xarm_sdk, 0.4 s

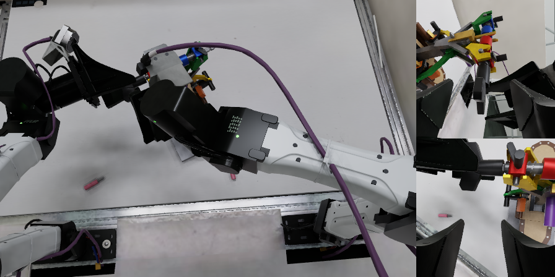R 231 70 246, 67 54 -50, 50 -83 -23, 50. L 296 113 252, 38 -93 -2, -25 -12 96, 79. Camera -30 -28 804, 33 -1 -94, -7 -100 -1
right.set_servo_cartesian([230.9, 70.2, 246.3, -155.3, -56.4, 10.0])
right.set_gripper_position(499)
left.set_servo_cartesian([295.6, 112.6, 252.0, 91.2, -16.3, 21.8])
left.set_gripper_position(785)

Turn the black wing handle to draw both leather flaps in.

right.set_servo_cartesian([231.0, 70.2, 246.4, -155.4, -56.4, 10.1])
right.set_gripper_position(508)
left.set_servo_cartesian([294.5, 119.4, 256.6, 90.2, -15.9, 22.3])
left.set_gripper_position(787)
